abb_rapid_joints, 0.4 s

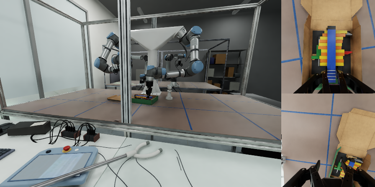R joints 49 -49 89 -89 124 -220, 583 -166 182, 3 13 -99, -99 -9 -4, 76. L joints -32 -138 -79 -97 -114 32, 463 43 57, -2 -5 -100, -99 17 1, 31. Camera 1688 256 341, -95 -23 -20, -24 97 0
T_ROB_R: MoveAbsJ [49.3,-48.5,88.6,-88.6,124.4,-219.7], vmax, fine, tool0;
T_ROB_R: g_MoveTo 75.5;
T_ROB_L: MoveAbsJ [-32.0,-138.4,-79.3,-97.1,-114.0,31.6], vmax, fine, tool0;
T_ROB_L: g_MoveTo 31.1;

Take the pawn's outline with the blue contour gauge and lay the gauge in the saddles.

T_ROB_R: g_MoveTo 75.4;
T_ROB_L: MoveAbsJ [-31.9,-138.1,-78.9,-98.4,-113.4,31.3], vmax, fine, tool0;
T_ROB_L: g_MoveTo 0.0;
